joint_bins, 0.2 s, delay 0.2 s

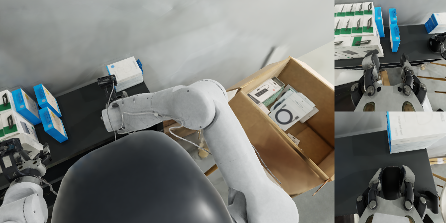R joints -145 92 124 -81 97 40 -19, 609 -76 278, 74 -13 -66, -17 -99 0, 50. L joints 65 -39 -77 -137 48 37 -67, 469 239 410, 88 -9 -47, -11 -99 0, 55. Camera 77 -36 1081, 41 -22 -88, -48 -88 0

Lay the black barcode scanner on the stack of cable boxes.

134 128 128 129 126 130 136 22 128 128 128 128 128 128 128 119
